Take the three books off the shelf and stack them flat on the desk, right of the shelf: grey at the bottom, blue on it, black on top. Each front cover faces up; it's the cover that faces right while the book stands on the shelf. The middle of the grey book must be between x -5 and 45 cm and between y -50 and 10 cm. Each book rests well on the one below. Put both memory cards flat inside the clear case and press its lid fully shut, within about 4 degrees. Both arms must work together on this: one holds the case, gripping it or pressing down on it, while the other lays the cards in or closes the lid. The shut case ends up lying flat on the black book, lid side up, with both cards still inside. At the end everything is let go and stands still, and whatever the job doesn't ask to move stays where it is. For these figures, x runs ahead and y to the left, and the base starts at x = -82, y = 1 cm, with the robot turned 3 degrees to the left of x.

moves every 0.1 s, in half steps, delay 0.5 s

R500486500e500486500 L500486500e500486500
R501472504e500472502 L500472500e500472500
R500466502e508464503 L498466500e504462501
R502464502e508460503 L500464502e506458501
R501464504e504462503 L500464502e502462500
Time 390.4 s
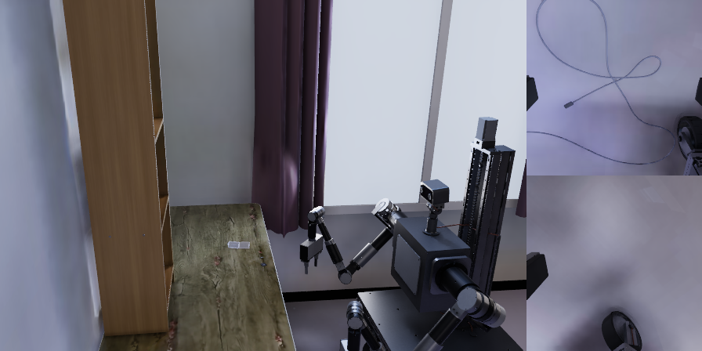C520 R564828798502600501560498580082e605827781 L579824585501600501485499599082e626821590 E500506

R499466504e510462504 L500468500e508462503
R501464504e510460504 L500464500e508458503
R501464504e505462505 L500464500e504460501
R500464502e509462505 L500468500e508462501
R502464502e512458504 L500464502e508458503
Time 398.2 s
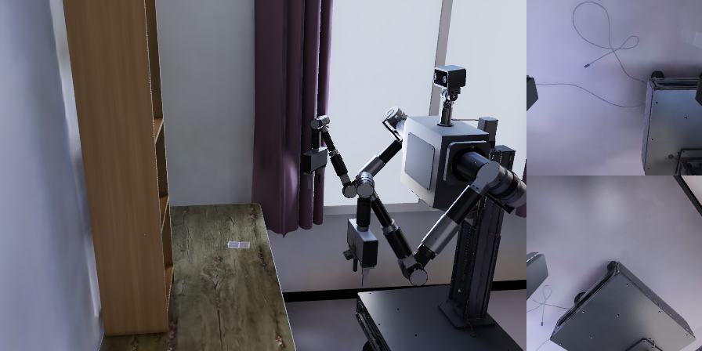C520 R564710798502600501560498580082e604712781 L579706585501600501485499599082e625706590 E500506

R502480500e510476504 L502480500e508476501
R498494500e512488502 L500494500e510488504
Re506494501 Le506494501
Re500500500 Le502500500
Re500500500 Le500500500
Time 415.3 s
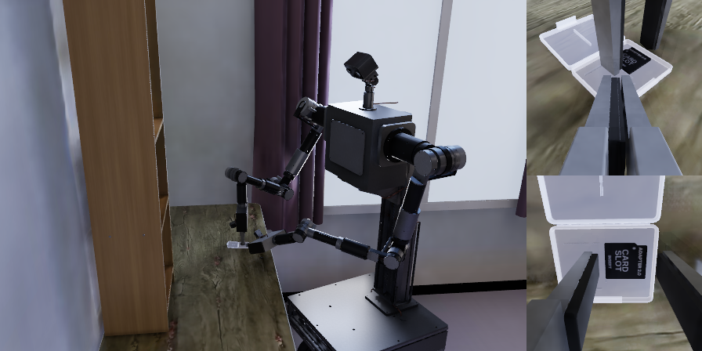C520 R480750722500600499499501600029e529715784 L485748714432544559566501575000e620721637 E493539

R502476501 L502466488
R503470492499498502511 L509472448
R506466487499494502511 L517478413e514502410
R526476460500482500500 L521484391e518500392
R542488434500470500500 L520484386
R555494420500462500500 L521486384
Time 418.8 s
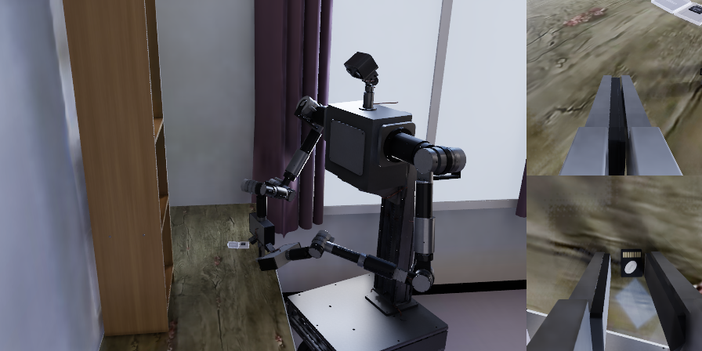C520 R501751692500600499458501591015e530711769 L497738665433545559566500575000e631715592 E493539

R500482500
R500468500
R485462514500508500500 L496500518
R471460528500516500500 L495502534
R450474552500528500500 L488504570
R430488573500538500500 L482508600
R425494580500542500500 L480508618
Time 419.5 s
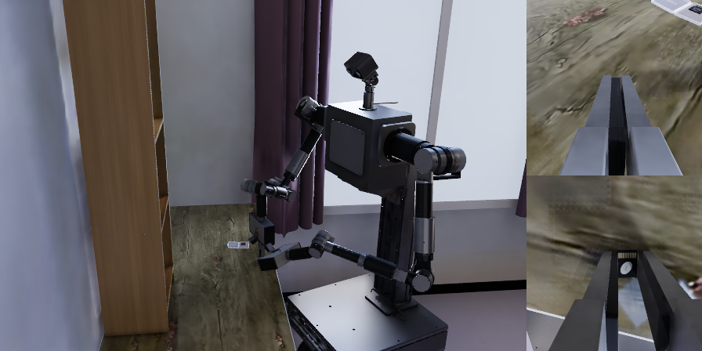C520 R501748693500600500458500591010e529711770 L496738665433545559566500575000e630716596 E493539

R428496579500540500500 L478508624
R446498557500528500500 L477508627
R466498537500518500500 L477508626
R485498518500510500500 L481512602
R496498505 L482518581
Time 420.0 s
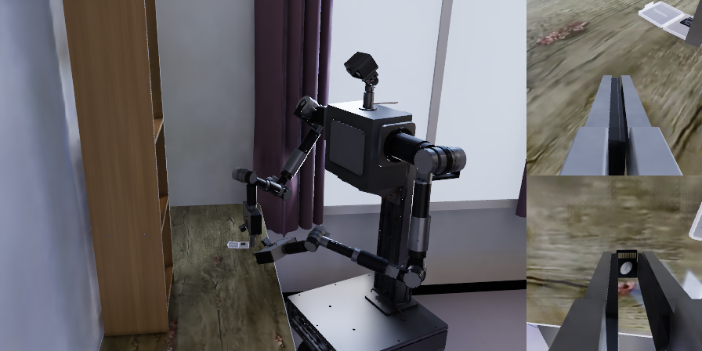C520 R487743706500600500483501599010e525711773 L492739683432545558565501576000e627719609 E493539

L486522546
L488520521
L493510508
L497502501
hold
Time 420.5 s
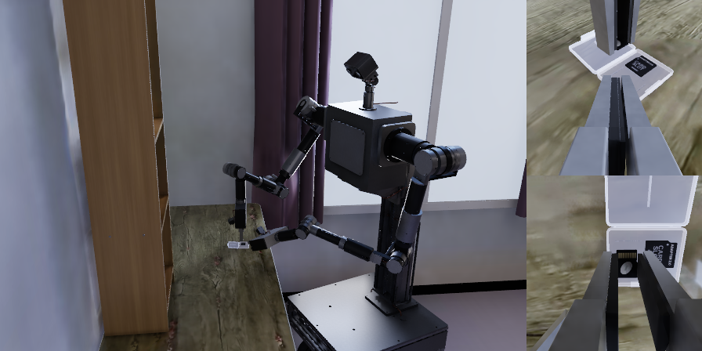C520 R479742715500600499498501600010e523712779 L486744712433545559566501575000e620721632 E493539

hold
hold
R499508502 L501502503
R499516504 L503506503
R498522506 L502508501
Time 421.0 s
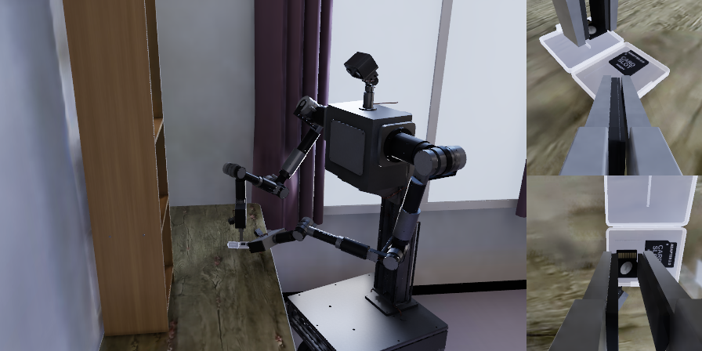C520 R479742715500600500499500600010e523712779 L486747714433545559566500575000e619720635 E493539

R498522506 L500508500e493498485
R499520504 L500508500e493498485
R501516503 L501508498
R502512501 L500508500
R500510500 L500508500
R500506500500502500508 L502504501
R500500500500502500508
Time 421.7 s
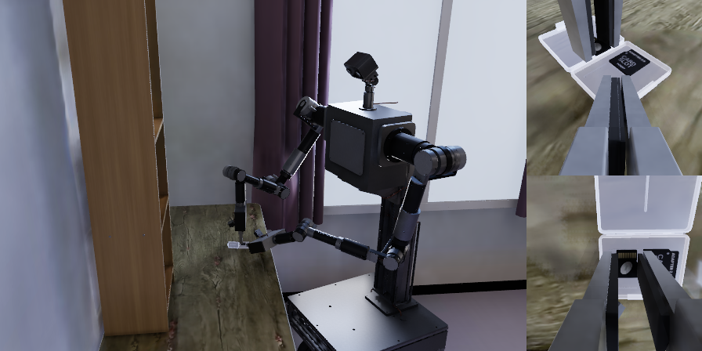C520 R479747716500600499499501600010e524713781 L485748714432544559566500576000e618720634 E493539

hold
hold
hold
hold
R497490501
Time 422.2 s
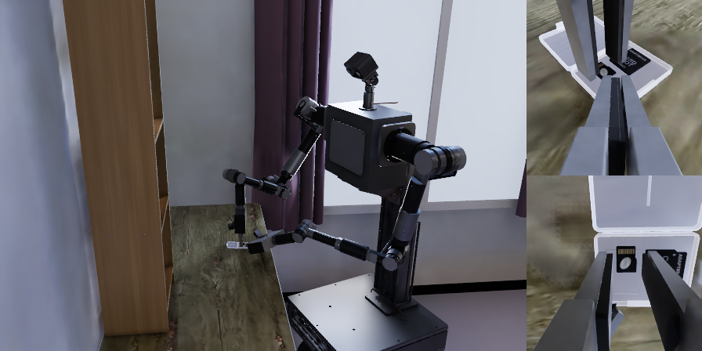C520 R479749716500600499500501600017e525713781 L485748714432544559565500576000e618720634 E493539

R497480501
R474482502500500500495
R452488504500500500495
R435494509500500500494
R429496509500500500494
R440502509500500500495
R453508507500500500495
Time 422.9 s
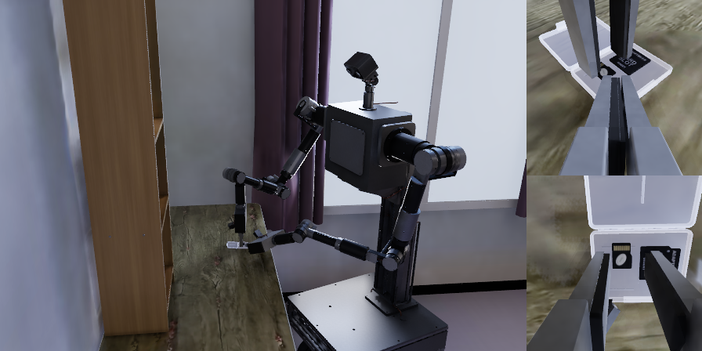C520 R476747717501600500500500600014e522712781 L485748714432544559565500576000e618720634 E493539

R475516504
R493520502
R506514500
R511506500
R508498501
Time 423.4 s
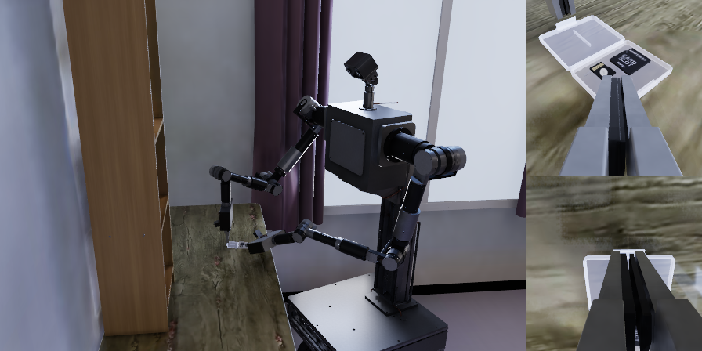C520 R461748719501600500500500600000e515709780 L485748714432544559565500576000e618720634 E493539

R506494500
R506490500
R504488499
R504486499
R506484500
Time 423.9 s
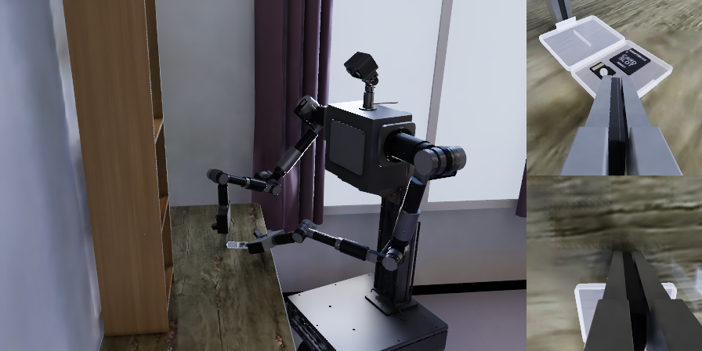C520 R461750719500600499500501600000e515708781 L485748714432544559565500576000e618720634 E493539

R511480500
R513478498e510500489
R520480498e514504490
R529484497
R534488499
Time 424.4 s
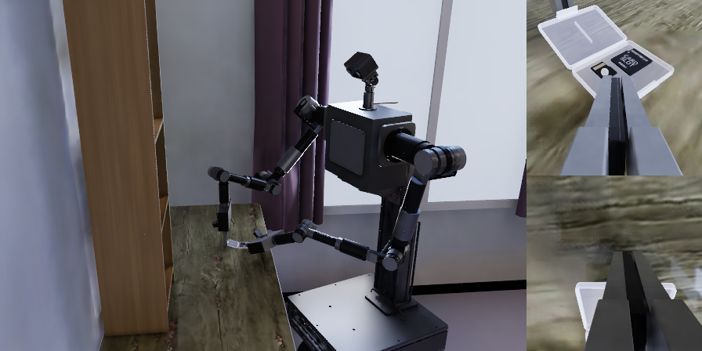C520 R462746719500600500501500600000e515709781 L485748714432544559565500576000e618720634 E493539

R536492500
R538498501
R540502501
R536506500
R532512499
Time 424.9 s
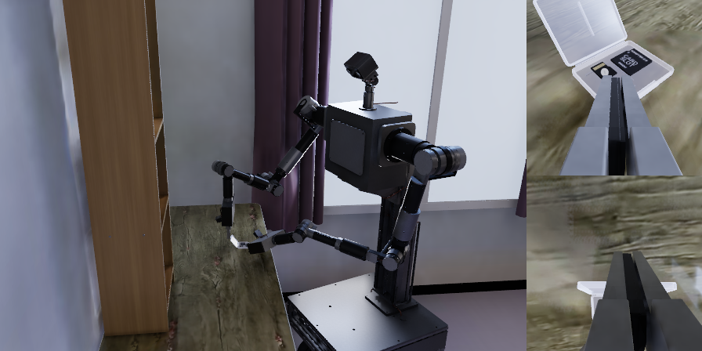C520 R468741719498600499501501600000e518710779 L485748714432544559566500576000e618720634 E493539

R519512500
R504506501
hold
hold
hold
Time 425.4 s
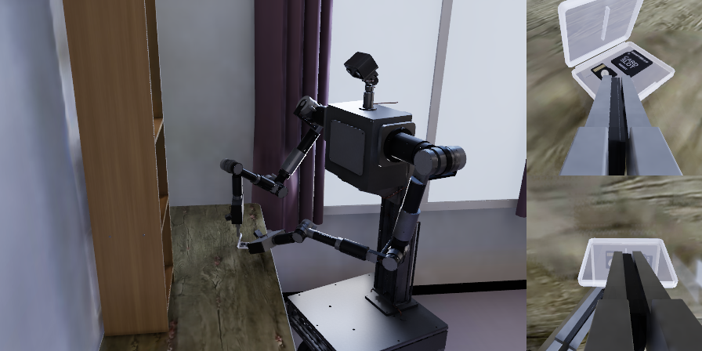C520 R478741718501600498500502600000e522712780 L485748714432544559566501575000e618720634 E493539

L500492500
L500482500
R507504498500498500500 L513480488
R511506498 L526482475
R515510499 L533478454
R517514500500498500500 L534470440
